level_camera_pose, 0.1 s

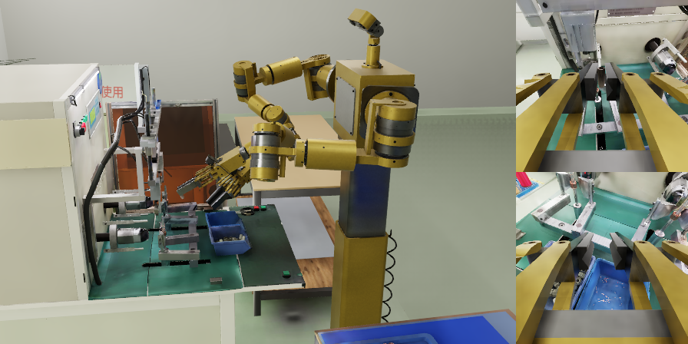R -158 771 1795, -69 62 -37, -51 -6 86, 22. L -241 659 1642, -86 51 -5, -4 2 100, 10. Camera 917, 0 34 94, 100 0 0
R460693699431562463449494586022 L440665660414551495496502600010

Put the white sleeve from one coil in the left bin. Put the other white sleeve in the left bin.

R457689704425556464452493588023 L440665660414551495496502600005
